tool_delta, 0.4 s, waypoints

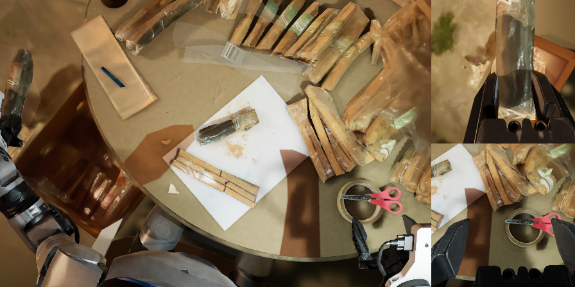R 281 666 -9, -6 61 79, 100 7 1, 84. L -432 781 200, -9 75 66, 98 18 -7, 31. Camera 858, 0 98 19, 100 0 0

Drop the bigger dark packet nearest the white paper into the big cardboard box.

R500500500 L510486493507503503469
